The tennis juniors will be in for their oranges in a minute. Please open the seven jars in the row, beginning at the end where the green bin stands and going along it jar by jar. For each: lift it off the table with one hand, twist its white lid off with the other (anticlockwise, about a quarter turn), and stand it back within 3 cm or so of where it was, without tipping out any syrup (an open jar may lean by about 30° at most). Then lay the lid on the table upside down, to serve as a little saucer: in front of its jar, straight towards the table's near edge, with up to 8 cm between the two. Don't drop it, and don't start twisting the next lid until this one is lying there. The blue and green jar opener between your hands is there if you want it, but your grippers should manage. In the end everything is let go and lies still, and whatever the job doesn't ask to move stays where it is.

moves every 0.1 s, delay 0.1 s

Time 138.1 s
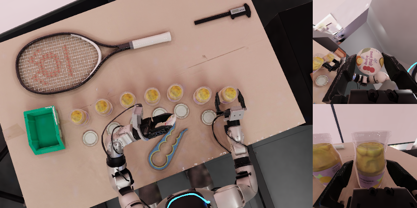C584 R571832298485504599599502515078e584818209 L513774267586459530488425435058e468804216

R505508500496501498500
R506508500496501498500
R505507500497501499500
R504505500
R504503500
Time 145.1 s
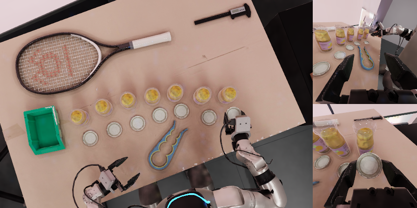C584 R578833277496561579600501504058e601799201 L478810226574513566568480429070e462806158

R512547494489507499490 L481508487508492519500
R508534496495503498490 L485508489504493514500
R504516498499501498523 L490507492501496508500
R503506500500500499523 L493505495499497504500
R502502499500500499516 L495504497499498502500
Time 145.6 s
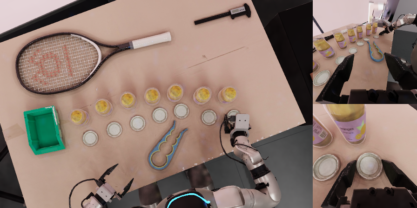C584 R580846275500568573600501498077e598803203 L474812223566519573574499433070e468806151

R502501499 L495504497498498502500e499493495
R503501499 L495504497498498502500e499493495
R503501499 L496504497498498501500
R502502499 L498503498
R502501499 L498502499
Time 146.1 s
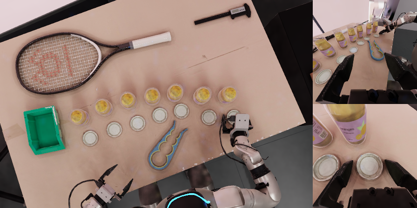C584 R580846275501568574600501499078e598803203 L473812222565520573575500434070e468805151

R502501499 L499501499
hold
hold
hold
hold
